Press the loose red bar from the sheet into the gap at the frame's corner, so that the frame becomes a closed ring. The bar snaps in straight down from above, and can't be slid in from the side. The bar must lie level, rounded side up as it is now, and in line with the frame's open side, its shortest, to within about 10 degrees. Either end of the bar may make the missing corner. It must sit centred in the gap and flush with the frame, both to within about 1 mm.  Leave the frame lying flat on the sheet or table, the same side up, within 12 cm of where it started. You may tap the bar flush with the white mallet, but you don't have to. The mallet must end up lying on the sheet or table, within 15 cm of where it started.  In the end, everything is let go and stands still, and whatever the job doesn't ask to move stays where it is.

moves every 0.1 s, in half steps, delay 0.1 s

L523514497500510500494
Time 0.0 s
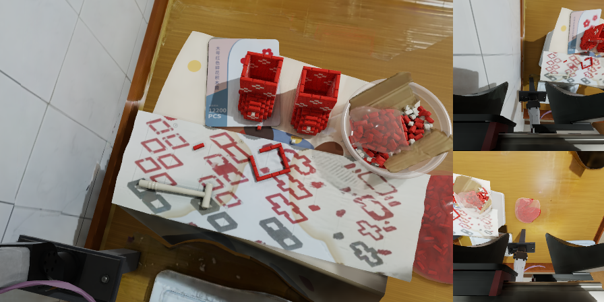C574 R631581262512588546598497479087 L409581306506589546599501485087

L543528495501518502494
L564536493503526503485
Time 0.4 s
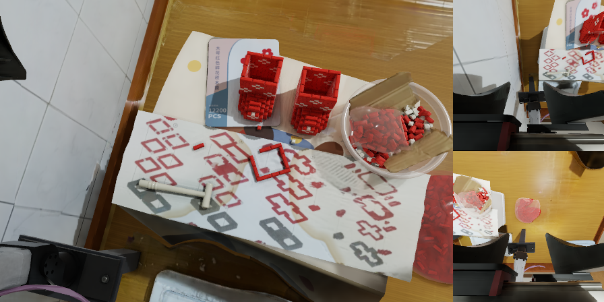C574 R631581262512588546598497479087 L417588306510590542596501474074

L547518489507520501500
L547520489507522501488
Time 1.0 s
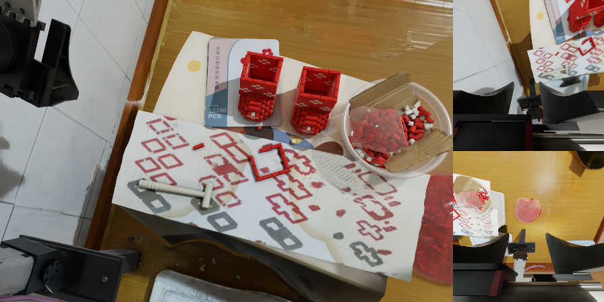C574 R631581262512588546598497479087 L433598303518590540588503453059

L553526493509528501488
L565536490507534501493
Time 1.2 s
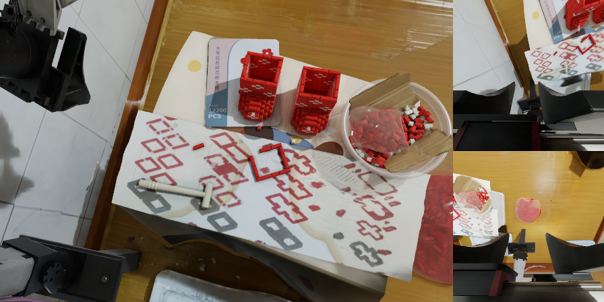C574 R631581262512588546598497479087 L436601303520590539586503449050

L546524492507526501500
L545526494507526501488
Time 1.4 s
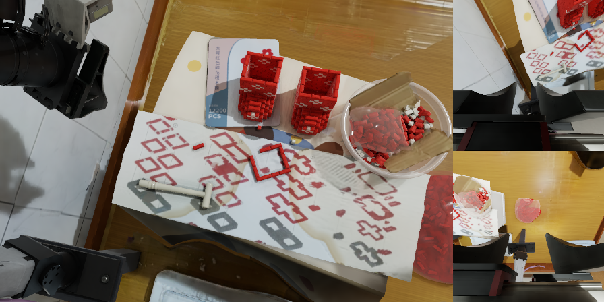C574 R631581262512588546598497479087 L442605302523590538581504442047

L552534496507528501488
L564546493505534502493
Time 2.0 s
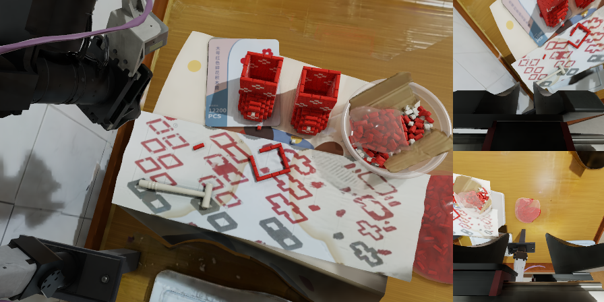C574 R631581262512588546598497479087 L454614301530589536568506427028

L543544495502528504500
L543546493503528503500
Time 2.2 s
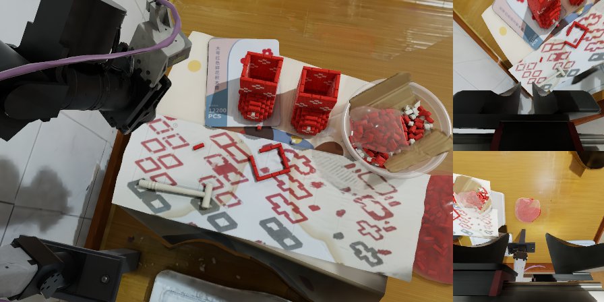C574 R631581262512588546598497479087 L459619300531589534562508422025

L552548494504532500500
L559558491503536501500
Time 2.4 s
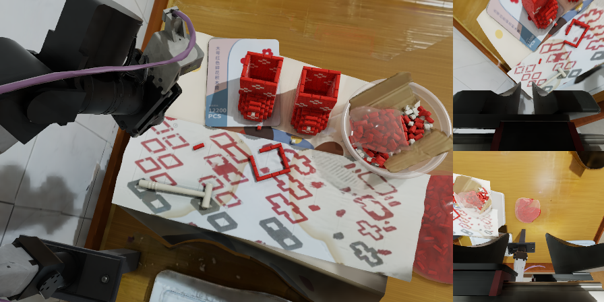C574 R631581262512588546598497479087 L462622300533588533558509419025

L544550491499530503500
L537542491500528500500
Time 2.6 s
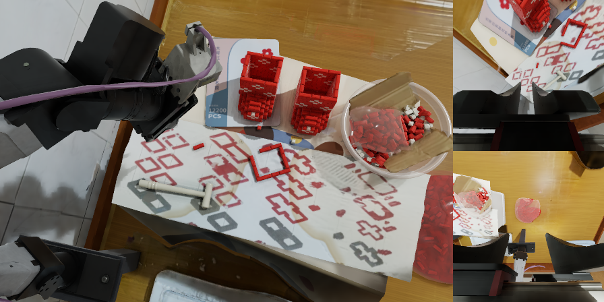C574 R631581262512588546598497479087 L466627300534589531551510415025

L536534494502526499500
L534534493502526499500
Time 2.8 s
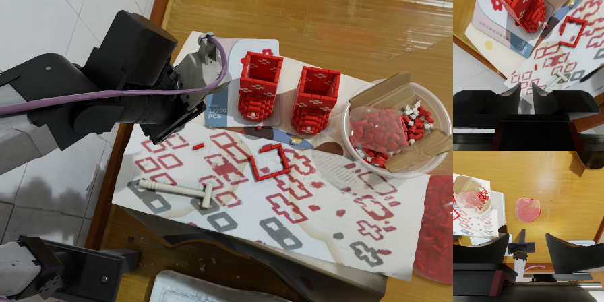C574 R631581262512588546598497479087 L468630300535589529547510412025

L529532492500522500500
L526526494499520498500
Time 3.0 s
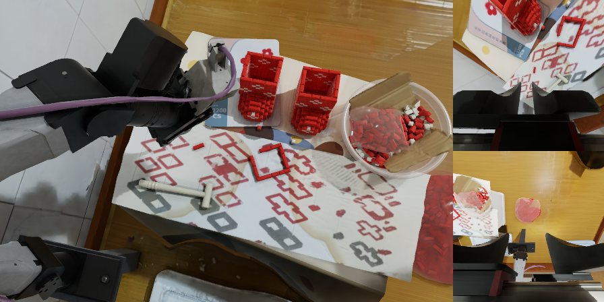C574 R631581262512588546598497479087 L470633299536589528543511410025

L524520495501518497500
L521518493501516497500
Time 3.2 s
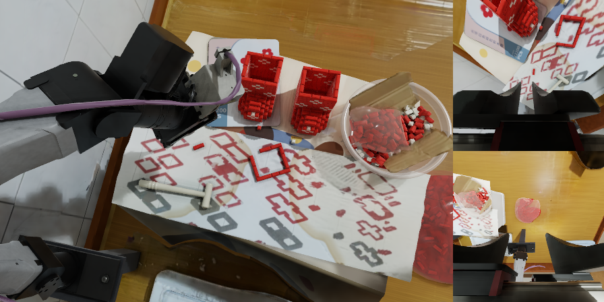C574 R631581262512588546598497479087 L472635299537589527540511409025

L520518492499516498500
L519518494499514498500
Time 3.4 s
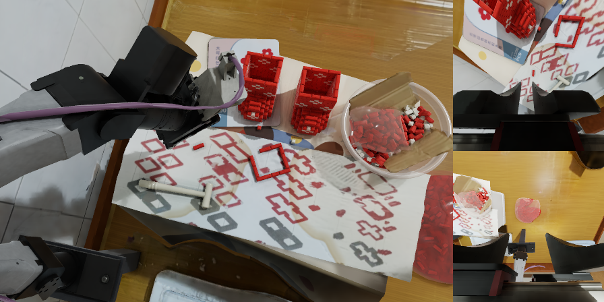C574 R631581262512588546598497479087 L473636299538589526538511408025

L519518494499514498500
L517514495499512498500
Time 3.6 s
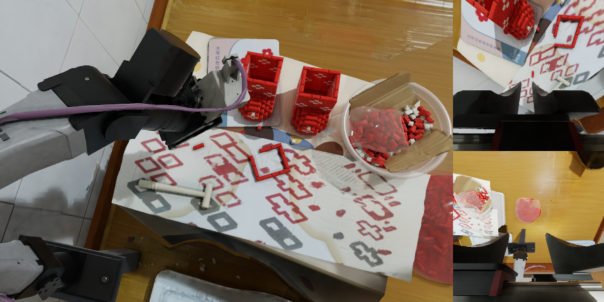C574 R631581262512588546598497479087 L473638299538589525536511407025

L515510494499512498500
L511506495501510497500
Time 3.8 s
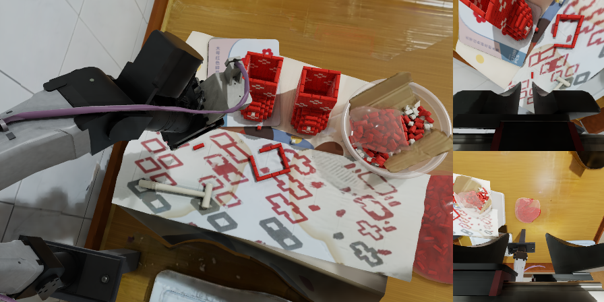C574 R631581262512588546598497479087 L474638299538589525535511407025

L511502495501508497500
L511502495501508497500
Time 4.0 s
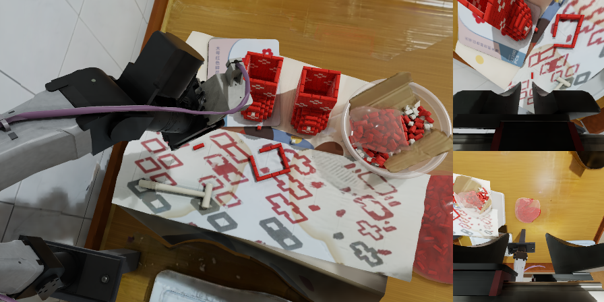C574 R631581262512588546598497479087 L474639299538589525534511407025

L509500496501508497500
L507500497499506498500
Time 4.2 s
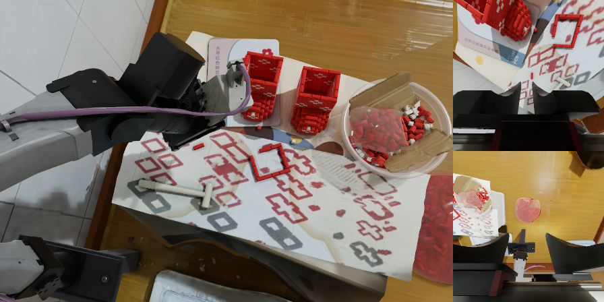C574 R631581262512588546598497479087 L475639298539589524533511406025

L506502498
L504502498
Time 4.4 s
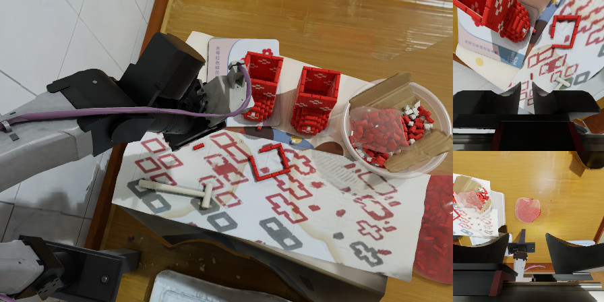C574 R631581262512588546598497479087 L475639298540589524532511406025

hold
hold
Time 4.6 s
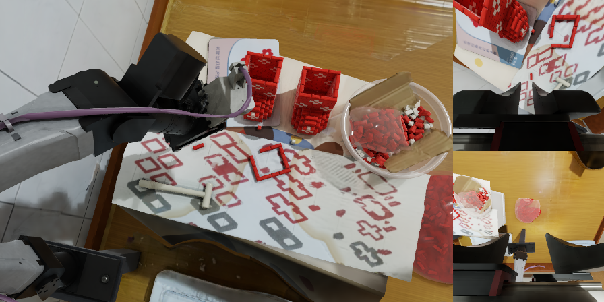C574 R631581262512588546598497479087 L475639298540589523531511406025

hold
L501504502
L501510502498498501500
L498512501
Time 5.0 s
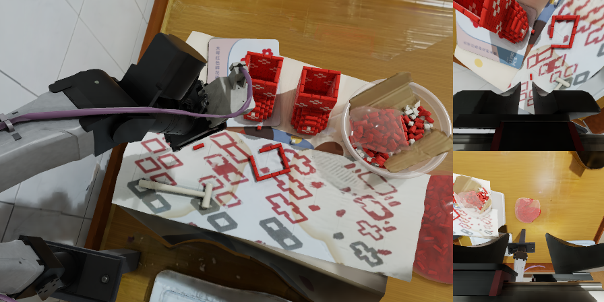C574 R631581262512588546598497479087 L475639298540589523531511405025

L497516499494496502500
L497518499494496502500
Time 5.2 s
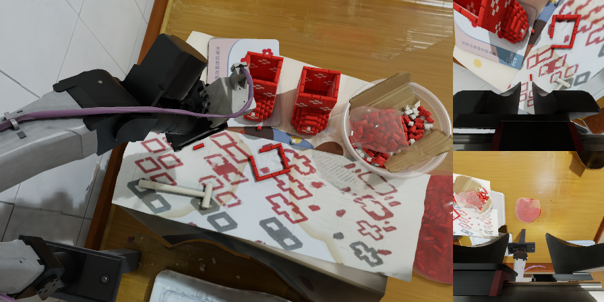C574 R631581262512588546598497479087 L475640298540589523531510405025

L496518502494496502500
L496516502494494502500
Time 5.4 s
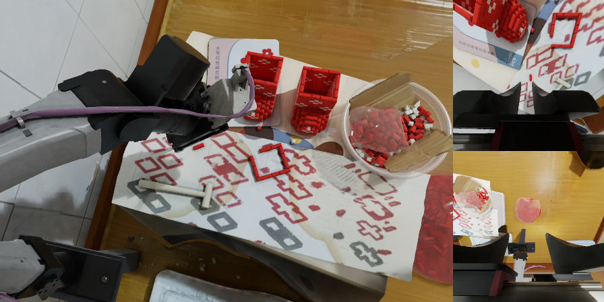C574 R631581262512588546598497479087 L475642298539590521531509405025

L496516502494494502500
L498512501496494502500
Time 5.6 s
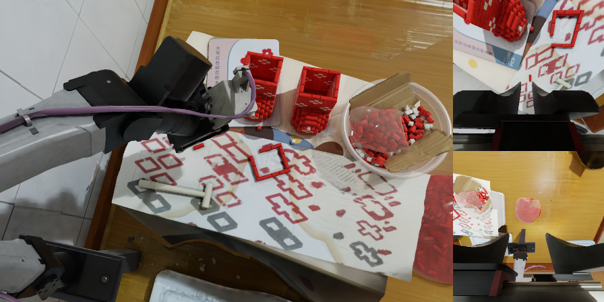C574 R631581262512588546598497479087 L475643298538590520530508405025

L498512501496494502500
L496514502494492502500
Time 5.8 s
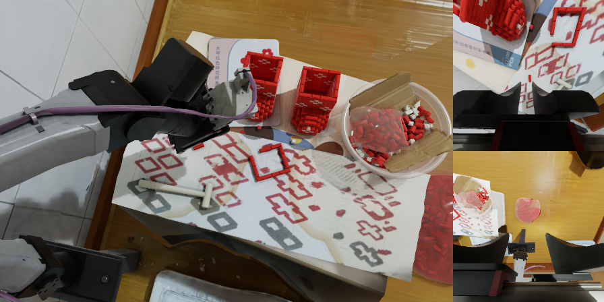C574 R631581262512588546598497479087 L475644298537591519530508405025

L494514502494492502500
L496516502494492502500
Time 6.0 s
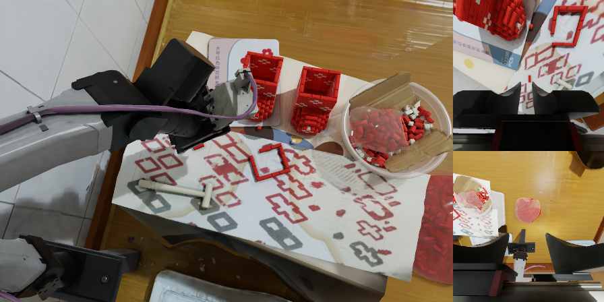C574 R631581262512588546598497479087 L475646298536591519531507405025

L496514502494492502500
L498512501496494502500
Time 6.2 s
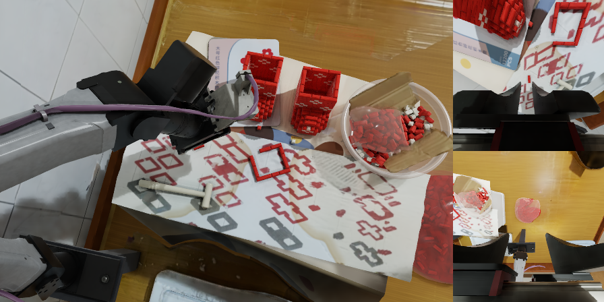C574 R631581262512588546598497479087 L475647297535592518531506405025

L498512501496494502500
L496512502496494502500
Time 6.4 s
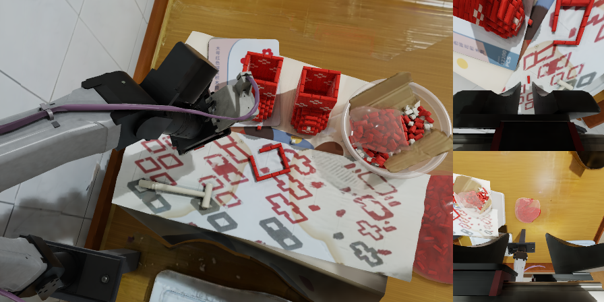C574 R631581262512588546598497479087 L475648297534592517531506405025

L496512502494492502500
L496514500494492502500
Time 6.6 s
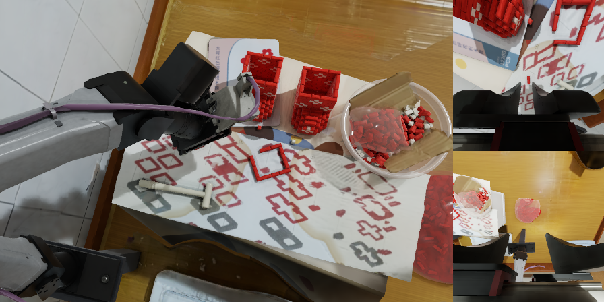C574 R631581262512588546598497479087 L475649297534593516531505405025

L496514500494494502500
L496512502496494502500
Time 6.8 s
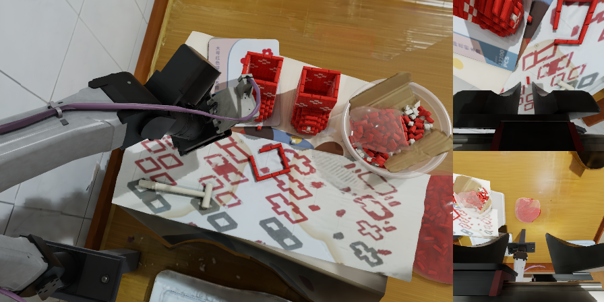C574 R631581262512588546598497479087 L474650297533593515531505405025

L496514500494494502500
L496514500494494502500
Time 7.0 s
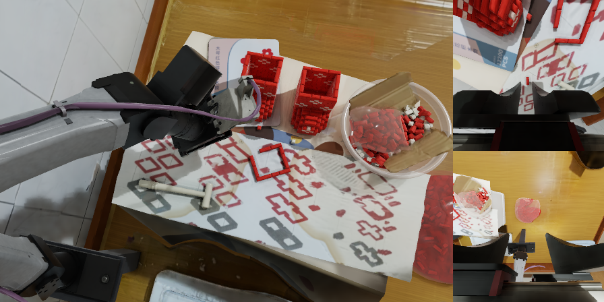C574 R631581262512588546598497479087 L474652296532594514531504405025

L496514500494494502500
L496514500494494502500
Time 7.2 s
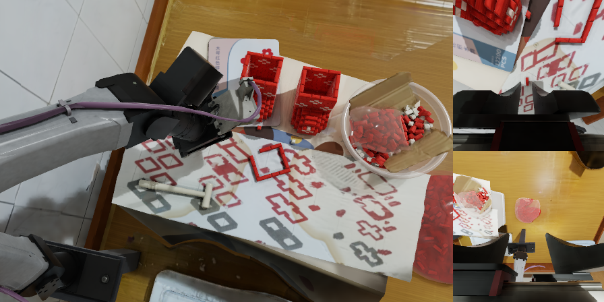C574 R631581262512588546598497479087 L474653296531594513531503405025

L496514500494494502500
L496512500496494502500
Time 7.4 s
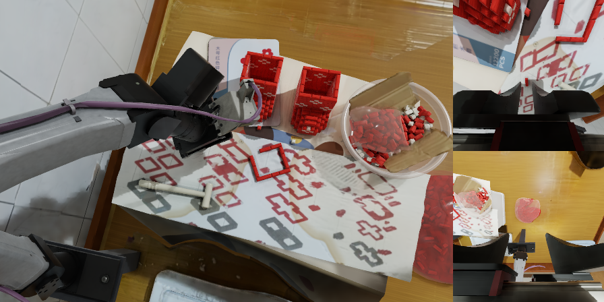C574 R631581262512588546598497479087 L474654296530595512531502405025

L496512500496494502500
L496514500494494502500
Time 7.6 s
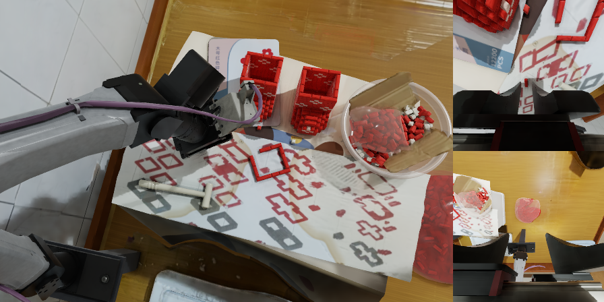C574 R631581262512588546598497479087 L474655296530595511531502405025

L493516499493494505500
L493518499493494505500
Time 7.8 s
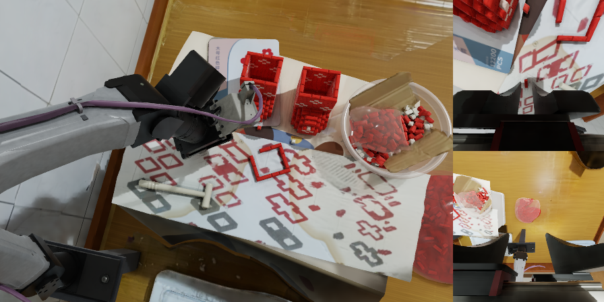C574 R631581262512588546598497479087 L474656295529595510531501405025

L493514499495494504500
L493514499495494504500
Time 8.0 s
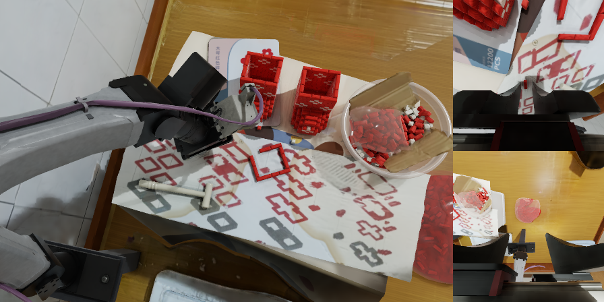C574 R631581262512588546598497479087 L473657295528595510531501405025

L492518497493494505500
L500500500500500500500
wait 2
L496496502
L496494502
L496494502
L496492502
L496490502
L494488502
L494486502
L496484502
L496482502
L497482503
L499482503500498500476
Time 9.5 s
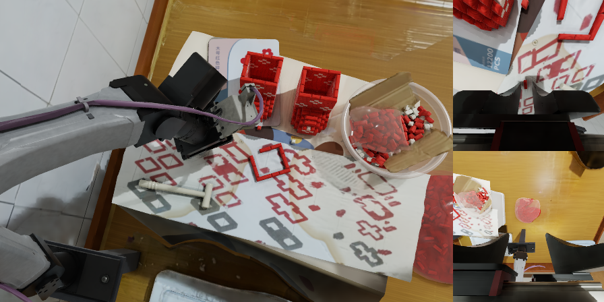C574 R631581262512588546598497479087 L473657295528595510531500405025

L499482503500498500476
L499482507502498499490
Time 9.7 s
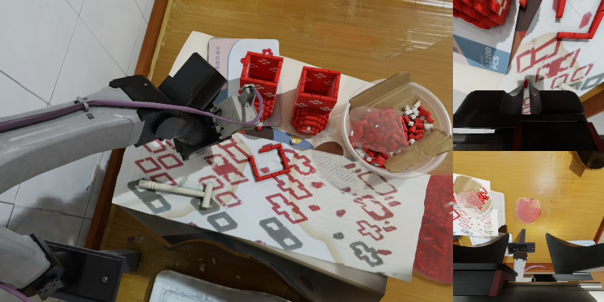C574 R631581262512588546598497479087 L473657294528596508531499405008

L499482509504498498495
L501482508504498498495
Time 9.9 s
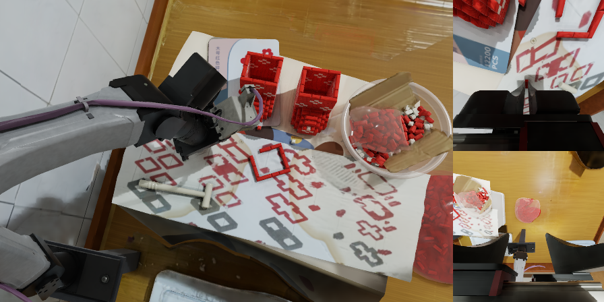C574 R631581262512588546598497479087 L473657294527596508531499405006

L504482509504498498495
L506468510
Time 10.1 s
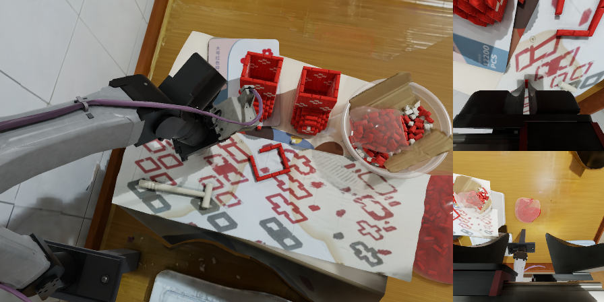C574 R631581262512588546598497479087 L472657294527596507531499405006

L511454511505498496495
L534442510507500495495
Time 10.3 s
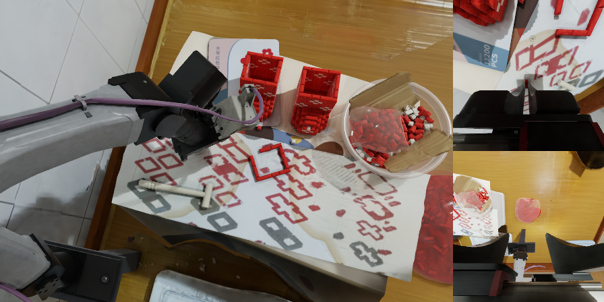C574 R631581262512588546598497479087 L472655294526596507531498405006

L553436508505500496495
L574450506
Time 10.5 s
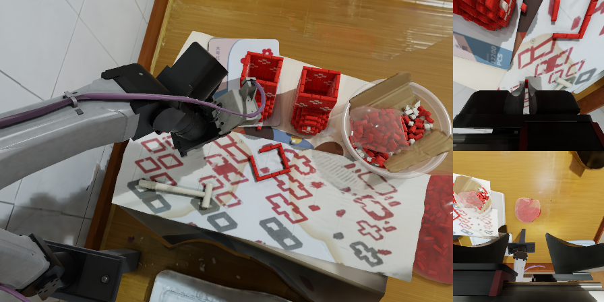C574 R631581262512588546598497479087 L474650295527596508530499405006

L586470499504500498495
L557502496
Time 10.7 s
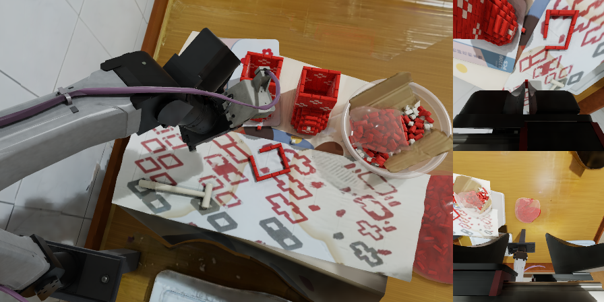C574 R631581262512588546598497479087 L482643296530595510529501404006

L546526492495496509495
L543532493495494509495
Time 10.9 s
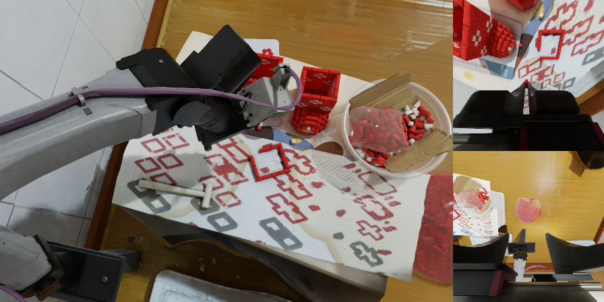C574 R631581262512588546598497479087 L487642295531594510527502404006

L552528500498494505495
L534526494496496506495
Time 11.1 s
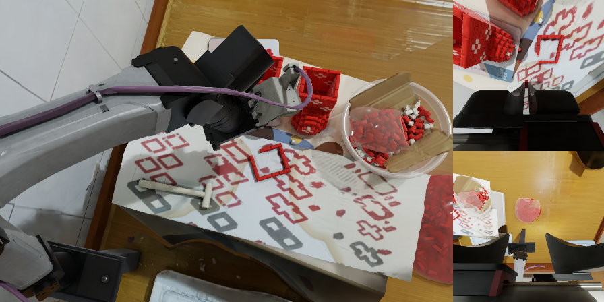C574 R631581262512588546598497479087 L491642296530595510528502404006

L528528495496496506495
L524532496496496506495
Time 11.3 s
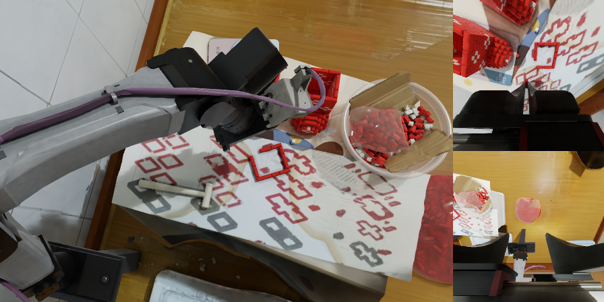C574 R631581262512588546598497479087 L494643295531595510527502404006

L526534496498496505495
L521534493496496506495
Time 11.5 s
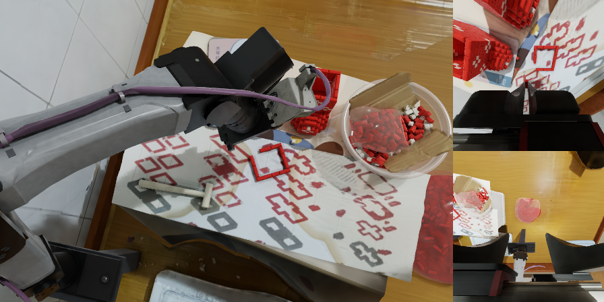C574 R631581262512588546598497479087 L496643295531595510528502404006

L519532494498496505495
L521530498498496505495
